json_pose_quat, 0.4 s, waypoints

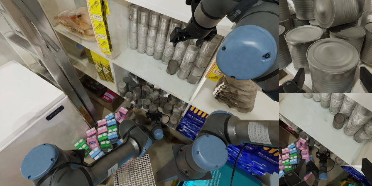R 371 -239 423, 47 -2 -88, 0 -100 3, 88. L 523 -219 -424, 93 1 -37, 1 -100 0, 88. Camera -104 -16 767, 57 -6 -82, -5 -100 4
{"right": {"position": [0.371, -0.239, 0.423], "rotation": [0.013, 0.969, 0.002, 0.245], "gripper": 0.088}, "left": {"position": [0.523, -0.219, -0.424], "rotation": [0.004, -0.828, -0.005, -0.560], "gripper": 0.088}}

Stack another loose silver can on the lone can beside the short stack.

{"left": {"position": [0.535, -0.218, -0.428], "rotation": [0.005, -0.828, -0.004, -0.561]}}
